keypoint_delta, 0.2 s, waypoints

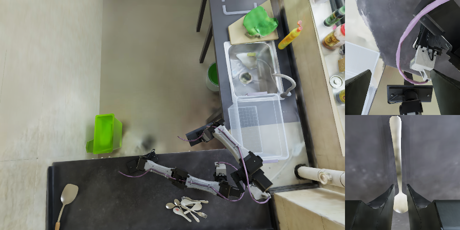R 316 1312 -216, 17 95 26, 98 -19 4, 17. L 372 1051 -145, 20 88 -43, -90 -1 -43, 87. Camera 1348, 0 99 17, 100 0 0

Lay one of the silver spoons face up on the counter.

R501516505467502502517496505 L500500500
